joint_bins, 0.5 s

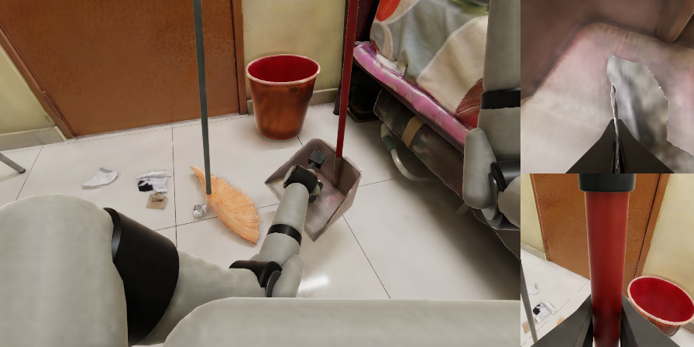R joints -37 16 8 -115 22 59 -39, 660 -102 729, 72 69 -13, 70 -71 8, 18. L joints 4 -28 -13 -74 -50 44 -30, 593 -90 163, 48 -36 -80, -61 -79 -1, 2. Torso joints 67. Base. Camera 64 56 798, 69 1 -73, 1 -100 0

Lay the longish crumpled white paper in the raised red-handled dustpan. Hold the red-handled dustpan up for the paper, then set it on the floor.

128 128 128 128 128 128 128 0 127 128 129 128 128 127 128 0 128 128 128 128
